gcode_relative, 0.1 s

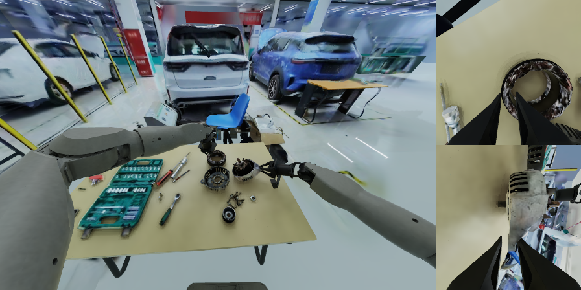R 601 -194 73, 48 72 -50, 19 47 86, 27. L 738 112 59, 20 -9 -98, -38 -93 1, 27. Base. Camera 157 59 624, 77 0 -64, 0 -100 0

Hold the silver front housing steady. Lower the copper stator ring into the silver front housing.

T1 G91 G1 X0.5 Y-0.2 Z0.5 A0.0 B-0.2 C0.0 S24.4
T2 G91 G1 X0.0 Y0.0 Z0.0 A0.0 B0.0 C0.0 S24.4
